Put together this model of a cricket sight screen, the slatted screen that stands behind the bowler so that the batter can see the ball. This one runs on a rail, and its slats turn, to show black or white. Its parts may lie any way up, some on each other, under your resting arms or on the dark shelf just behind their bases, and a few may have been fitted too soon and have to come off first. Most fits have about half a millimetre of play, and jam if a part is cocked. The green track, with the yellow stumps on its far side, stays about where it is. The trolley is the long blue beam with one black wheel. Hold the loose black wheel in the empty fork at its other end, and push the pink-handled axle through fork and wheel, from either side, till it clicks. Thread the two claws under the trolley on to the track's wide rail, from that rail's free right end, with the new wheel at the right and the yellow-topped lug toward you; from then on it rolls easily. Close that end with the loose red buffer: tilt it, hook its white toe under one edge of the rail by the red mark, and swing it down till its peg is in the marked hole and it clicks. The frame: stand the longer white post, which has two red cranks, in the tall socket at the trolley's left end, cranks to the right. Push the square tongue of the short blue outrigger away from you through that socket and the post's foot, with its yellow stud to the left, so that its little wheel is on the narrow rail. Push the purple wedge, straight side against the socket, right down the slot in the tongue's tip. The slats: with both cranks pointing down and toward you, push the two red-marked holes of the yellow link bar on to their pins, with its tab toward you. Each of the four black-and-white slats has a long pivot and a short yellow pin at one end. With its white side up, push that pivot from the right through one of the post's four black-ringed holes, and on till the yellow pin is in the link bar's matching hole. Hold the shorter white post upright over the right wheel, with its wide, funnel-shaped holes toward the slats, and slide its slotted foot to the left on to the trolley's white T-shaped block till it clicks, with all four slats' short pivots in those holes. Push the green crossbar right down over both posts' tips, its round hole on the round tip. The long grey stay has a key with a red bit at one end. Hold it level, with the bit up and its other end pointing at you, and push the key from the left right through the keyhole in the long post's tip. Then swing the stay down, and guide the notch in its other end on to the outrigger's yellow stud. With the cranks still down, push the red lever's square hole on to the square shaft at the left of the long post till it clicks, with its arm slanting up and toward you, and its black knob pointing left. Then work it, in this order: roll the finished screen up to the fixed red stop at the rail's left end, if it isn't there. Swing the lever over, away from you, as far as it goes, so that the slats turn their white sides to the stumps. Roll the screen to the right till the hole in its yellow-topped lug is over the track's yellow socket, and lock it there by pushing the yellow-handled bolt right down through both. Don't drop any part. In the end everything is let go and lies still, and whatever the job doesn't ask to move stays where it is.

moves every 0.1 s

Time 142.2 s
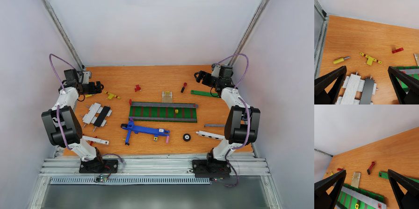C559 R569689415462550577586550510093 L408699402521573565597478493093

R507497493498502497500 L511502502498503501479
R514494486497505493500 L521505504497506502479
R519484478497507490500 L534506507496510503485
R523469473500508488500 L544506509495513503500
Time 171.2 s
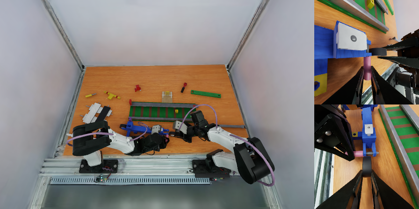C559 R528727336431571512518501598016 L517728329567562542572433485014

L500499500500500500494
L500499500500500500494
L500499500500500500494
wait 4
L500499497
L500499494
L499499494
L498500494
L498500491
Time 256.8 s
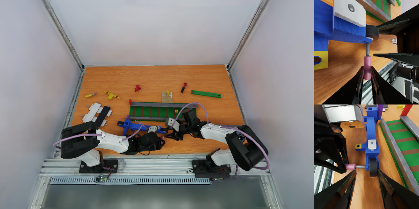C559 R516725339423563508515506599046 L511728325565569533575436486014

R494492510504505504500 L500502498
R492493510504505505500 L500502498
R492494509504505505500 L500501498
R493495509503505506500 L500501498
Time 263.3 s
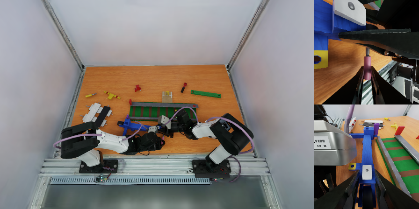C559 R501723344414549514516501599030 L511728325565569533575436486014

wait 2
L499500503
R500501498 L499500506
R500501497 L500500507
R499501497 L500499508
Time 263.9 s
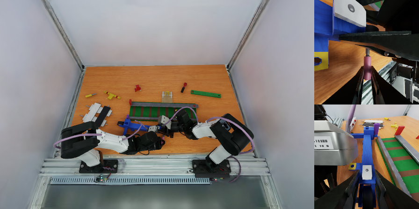C559 R502723344414549514516501599030 L511728325565569532575436485014

R499500496 L500499509
R499501495 L500498511500498500490
R499500495 L501498512
R498501494 L501498513500497501490
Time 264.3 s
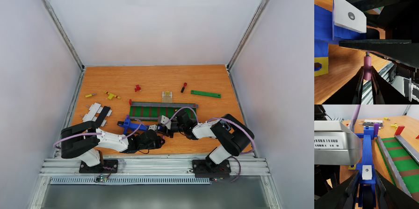C559 R501723344415550515517501599030 L511727326566568531574435485014

R498501494 L501498511500497501490
R499501495 L501499510500497501490
R500501495 L501499508
R500501495 L501499507
R500501495 L501499507
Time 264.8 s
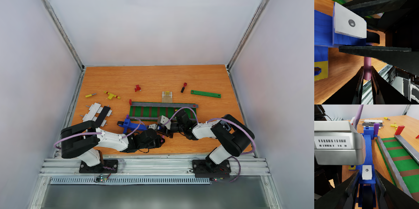C559 R501723344415550515518501598030 L511727327566568531574434486014

R500501496 L501499507
R500501496 L501499507
R500501496 L500499505
R500501497 L500499503
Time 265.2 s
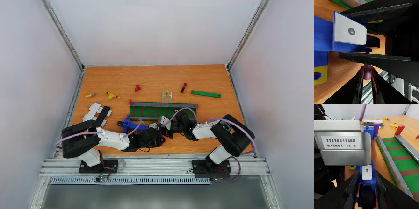C559 R501723344415550515518501598030 L511727328565569531575435487014

R500501497 L499499502
R500501497 L500499502
R499500498 L499499502
R500501498 L499499503
R500500498 L499499502
R500500498 L500499502
R500500498 L500499502
R500500498 L500499502
L499499502
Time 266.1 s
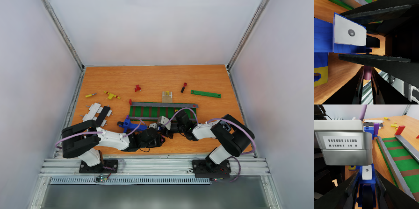C559 R501723343414550515518501598030 L511727328565569531575435487014

L499499502
L499499502
R500500498 L500499504
L501498507502499500490
R499500498 L501498509
R500500498 L501498511
R499500497 L501498513503499499490
R499501497 L502498515503499499490
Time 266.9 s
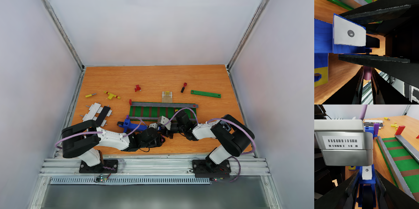C559 R501723343414550515518501598030 L511727328565570531575436486014

R499500497 L502498517503499499490
R500500497 L502498519503498499490
R499500497 L502498518503498499490
R498500496 L501497517503498498490
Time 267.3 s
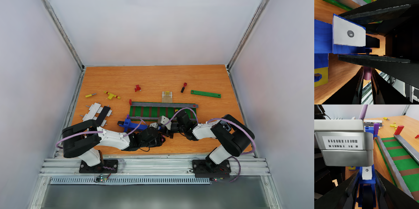C559 R502723344415550516518500598030 L511727329565570531576436485014

R498500495 L501497517503497498490
R498500495 L501497517503497498490
R498500495 L501498516503497498490
R498500495 L501497516503497498490
R498500495 L501497516503497498490
R498500495 L501498517503497498490
R498500495 L501497517503497498490
R498500495 L501497517503497498490
R498500495 L501497516503497498490
R498500495 L501497516503497498490
R498500495 L501497516503497498490
R498500495 L501497515504496498490
R498500495 L501496514505494498490
R498500495 L502496512506494497490
R498500495 L502495510506493496490
R498500495 L504493508506494494490
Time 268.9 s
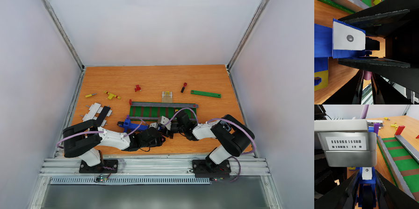C559 R501723343414550515517501599030 L511728329564569533576437485014

R499500497 L505491505505495492490
L505491506504497489490
L505490509503497486490
L505490510502497484490
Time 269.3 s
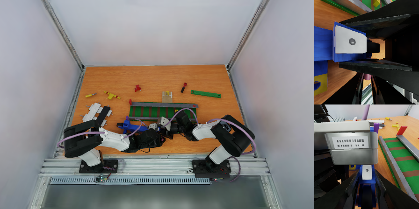C559 R501723342414550514516501599030 L511728329566566535573434486014

L505489511501498483490
L504489511501498483490
L504489512501498483490
L501494512500497486490
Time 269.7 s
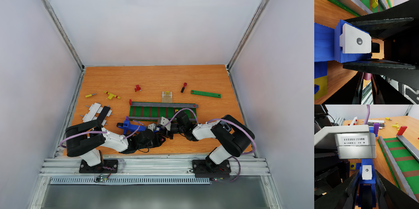C559 R501723342414550514516500599030 L512728329573560534566426487014

L499497512500497489490
L498498512500497492490
L496501510500497496490
L494504509501497500490
